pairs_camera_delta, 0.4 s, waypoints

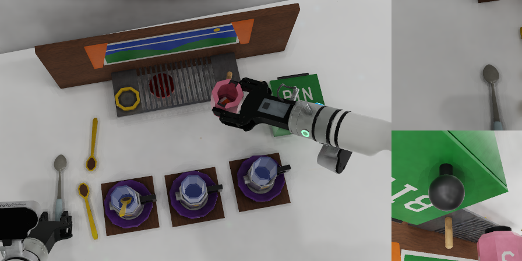R 58 -56 866, -76 -25 60, -49 83 -27, 52. L -262 163 901, -2 -22 98, 100 -4 1, 31. Camera 929, 0 -29 -96

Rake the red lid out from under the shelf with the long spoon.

R: grip=-41 | L: position x=+1 y=-2 z=+7 rotation rx=+0.2 ry=-0.1 rz=-0.2 grip=-12
